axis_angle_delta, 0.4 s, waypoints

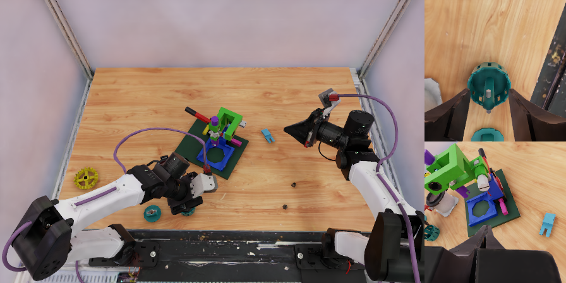R 322 -184 215, 60 78 -17, 68 -61 -40, 0. L 150 119 60, 11 -49 -86, -98 -22 0, 46. Camera -172 22 954, 52 2 -86, 1 -100 -2

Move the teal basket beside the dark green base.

right position: 0.0 0.0 0.0; rotation: -0.05 0.99 -0.12 0.1
left position: 0.0 0.1 -0.1; rotation: -0.21 0.70 0.69 0.3; gripper: 0.1
